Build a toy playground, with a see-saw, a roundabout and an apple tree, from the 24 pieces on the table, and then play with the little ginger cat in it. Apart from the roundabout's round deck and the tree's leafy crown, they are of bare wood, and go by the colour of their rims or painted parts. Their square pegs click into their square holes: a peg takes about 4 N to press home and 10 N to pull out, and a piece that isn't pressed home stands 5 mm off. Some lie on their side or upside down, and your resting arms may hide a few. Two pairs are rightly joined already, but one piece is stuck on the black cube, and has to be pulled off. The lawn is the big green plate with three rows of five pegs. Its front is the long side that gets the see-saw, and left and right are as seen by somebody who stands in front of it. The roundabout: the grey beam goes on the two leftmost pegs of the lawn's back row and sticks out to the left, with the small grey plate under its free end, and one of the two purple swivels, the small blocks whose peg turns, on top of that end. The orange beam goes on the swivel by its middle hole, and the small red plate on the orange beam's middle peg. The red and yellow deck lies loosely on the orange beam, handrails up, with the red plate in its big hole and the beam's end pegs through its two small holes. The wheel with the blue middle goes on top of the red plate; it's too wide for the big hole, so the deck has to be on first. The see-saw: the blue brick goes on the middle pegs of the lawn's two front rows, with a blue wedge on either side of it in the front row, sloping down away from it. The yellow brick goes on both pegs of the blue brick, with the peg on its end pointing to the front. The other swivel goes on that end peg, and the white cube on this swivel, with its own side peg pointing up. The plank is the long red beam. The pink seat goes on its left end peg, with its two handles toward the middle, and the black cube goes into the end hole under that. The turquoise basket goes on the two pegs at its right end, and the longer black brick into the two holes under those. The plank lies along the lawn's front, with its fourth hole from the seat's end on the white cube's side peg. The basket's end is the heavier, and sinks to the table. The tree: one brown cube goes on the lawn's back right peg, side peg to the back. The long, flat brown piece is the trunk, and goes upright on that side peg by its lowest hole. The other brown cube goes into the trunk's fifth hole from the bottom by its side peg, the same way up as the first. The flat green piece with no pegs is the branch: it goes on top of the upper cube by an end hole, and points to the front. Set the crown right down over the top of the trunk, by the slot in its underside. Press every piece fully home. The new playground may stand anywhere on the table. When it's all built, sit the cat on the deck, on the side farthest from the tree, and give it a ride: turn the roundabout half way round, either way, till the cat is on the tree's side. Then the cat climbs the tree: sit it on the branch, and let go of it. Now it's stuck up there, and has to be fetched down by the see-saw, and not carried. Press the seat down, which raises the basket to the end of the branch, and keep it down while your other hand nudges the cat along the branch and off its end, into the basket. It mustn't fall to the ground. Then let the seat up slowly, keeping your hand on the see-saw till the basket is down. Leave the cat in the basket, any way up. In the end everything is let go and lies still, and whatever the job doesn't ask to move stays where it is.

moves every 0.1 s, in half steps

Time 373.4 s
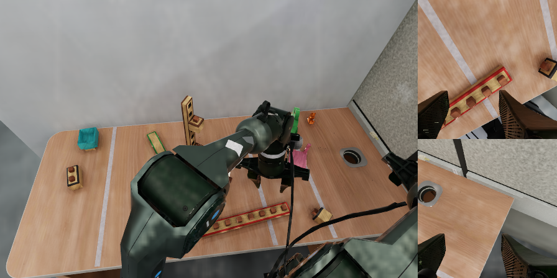C553 R607616302545585529555500416056 L541644317517597485595480475051

L582514485461420486500
L580512487459422489500
L580512487457424491500
L578510486454424493500
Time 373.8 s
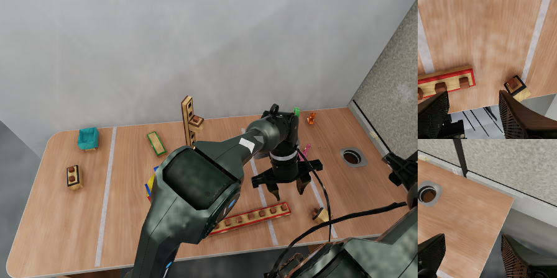C553 R607616302545585529555500416056 L553647313529592473595476522051

L578508486452426495500
L572508488454432499500
L568506489458440499500
L557508490464450502500
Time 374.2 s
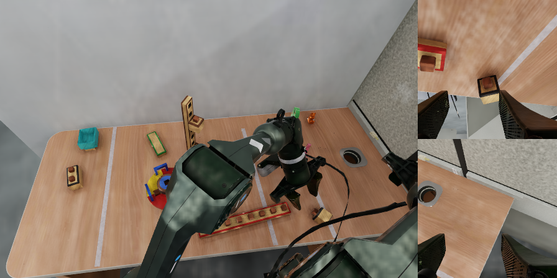C553 R607616302545585529555500416056 L564650310540584463579488560051

L549510491468460502500
L539514492478474502500
L531518491484484502500
L521514494492492501500
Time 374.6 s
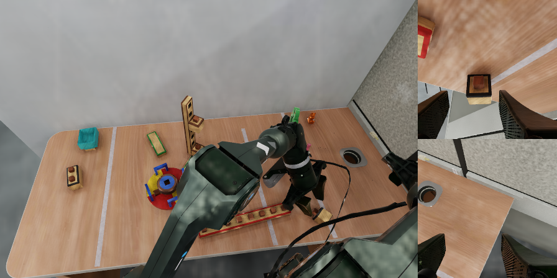C553 R607616302545585529555500416056 L569654308544579457570500571051

L516508498496496502500
L512500501
L508496505
L506494505
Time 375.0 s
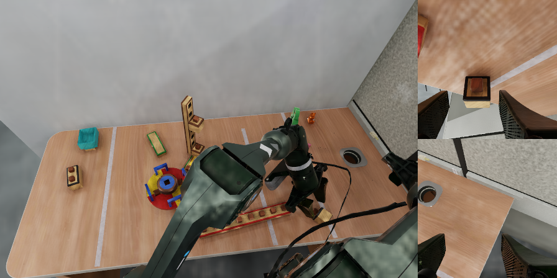C553 R607616302545585529555500416056 L571655307543579456569501572051

L504494504
L504494504
L504494504
L504494504
L502496502
hold
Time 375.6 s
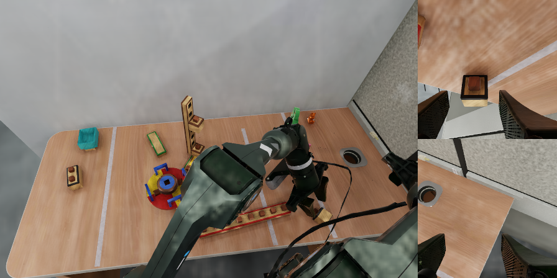C553 R607616302545585529555500416056 L571655308544579457569501572051

hold
L502504496
L507508491
L513520487
L518530484
L516534484
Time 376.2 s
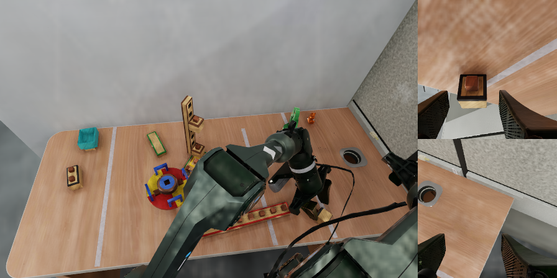C553 R607616302545585529555500416056 L573657306544579457569500572051

L512534485
L507526489
L505520492
L502514496500502498460
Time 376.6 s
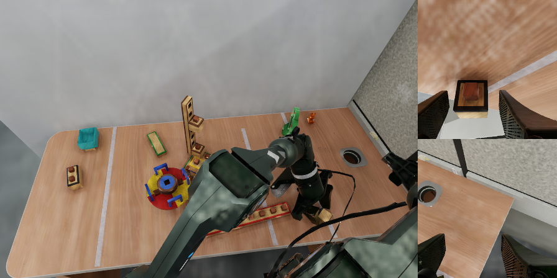C553 R607616302545585529555500416056 L575660304544579457569501573046

L500512498500502498460
L498510498500502500461
L498510498500500500470
L498508500500500500470
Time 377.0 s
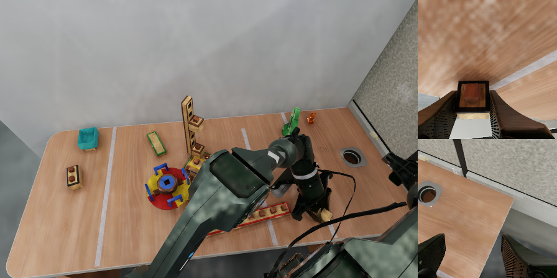C553 R607616302545585529555500416056 L575660304544579457569500572031

L496510500500500500470
L496508500
L496508500
L496508500
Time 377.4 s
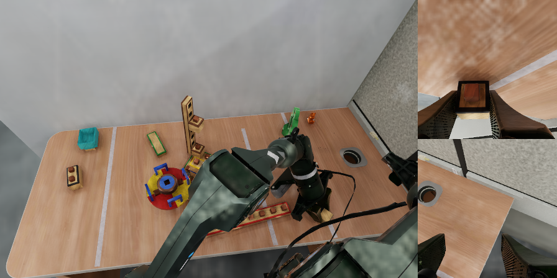C553 R607616302545585529555500416056 L575660304545578457569500572031

L496508498
L496508498
L496506498
L496506498
L496506498
L498506498
L498506498
L498506498
L498504498
L498504498
L498504498
L498504498
L498504498
L498504498
L498504498
L498504498
L498504498
L496488502502500500490
L494474503504500498490
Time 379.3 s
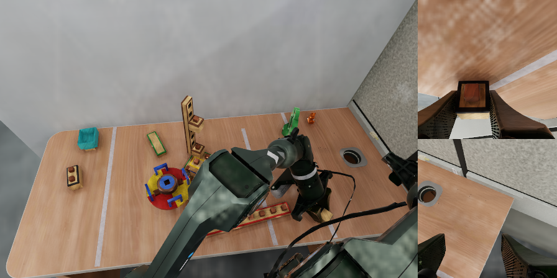C553 R607616302545585529555500416056 L575660304545578457569500572031

L487448513512502497490
L481422524519502494490
L472420551543510491490
L468426575564518487490
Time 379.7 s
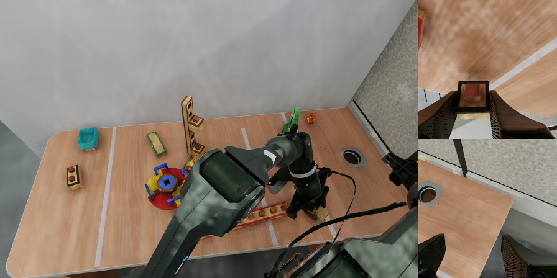C553 R607616302545585529555500416056 L570656306542584465573492568031

L462440592578526486490
L461446600584530489490
L461446598583534491490
L466444595583536491490
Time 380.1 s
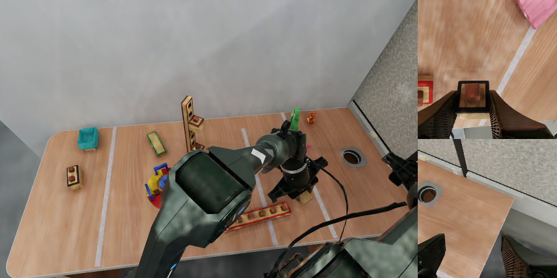C553 R607616302545585529555500416056 L562653318539592493584467543031

L468446591583538493490
L472448590583540495490
L475454584581542497490
L477456578581542499490
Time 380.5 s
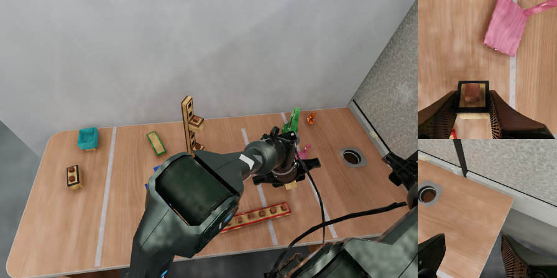C553 R607616302545585529555500416056 L556653328540590519591459505031

L478460570580542503490
L479462566580544505490
L480464558580544507490
L480464554580544509490
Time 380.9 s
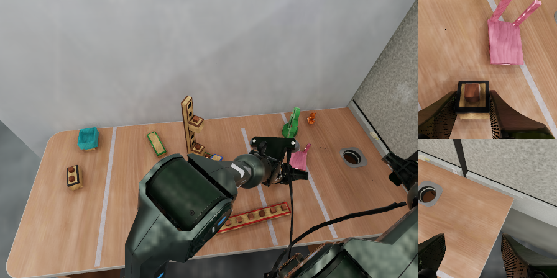C553 R607616302545585529555500416056 L550656334542581540589471465031

L483462544574540508490
L486458539570536508490
L488460533560528507490
L493464529552522504490
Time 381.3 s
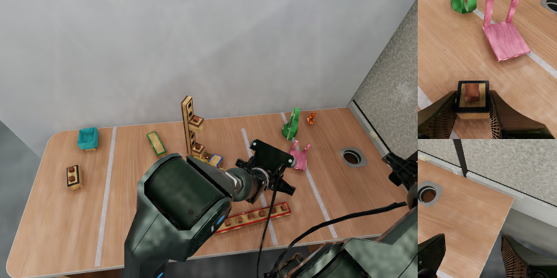C553 R607616302545585529555500416056 L546657336547570554579493439031

L499476528536512498490
L503488526523504494490
L505488527513498493490
L503486525509496493490
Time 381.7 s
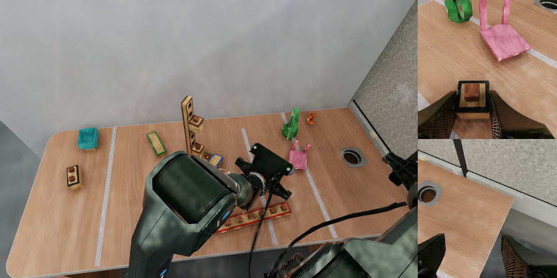C553 R607616302545585529555500416056 L547658337550564558575501434031

L502488520505494494490
L500490518503496494490
L498492516502496496490
L498492516500494496490
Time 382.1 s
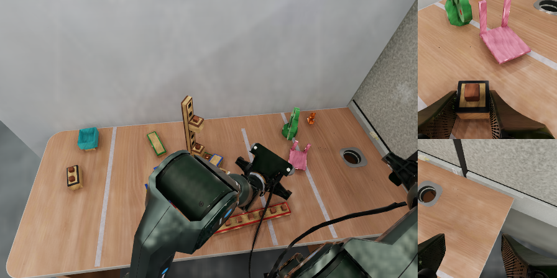C553 R607616302545585529555500416056 L547658338551562559575501434031

L496494514500494496490
L496496514
L496496514
L497496512
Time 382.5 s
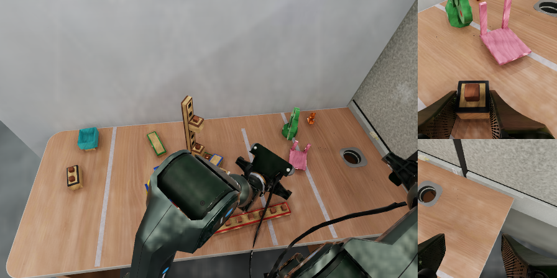C553 R607616302545585529555500416056 L547658338551561560575502434031

L497496512
L497496512
L497496512
L497496510
L497498508
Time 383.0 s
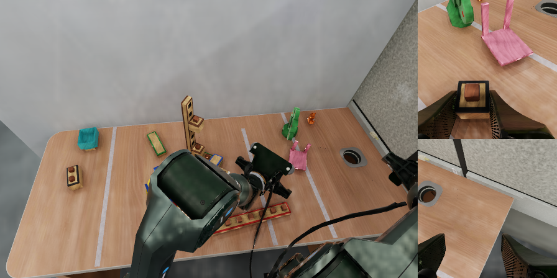C553 R607616302545585529555500416056 L547658339551561560576501435031

L497498506
L497498506
L500498504
hold
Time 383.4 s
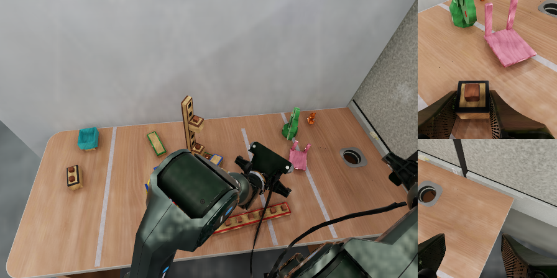C553 R607616302545585529555500416056 L547658340550562561577500436031

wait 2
R491510509502500504500 L500498500500500500520
R480518518503502510500 L500498500500500500520
R458534534504504519500 L497482494500500500517
R439552546503504528500 L495460489
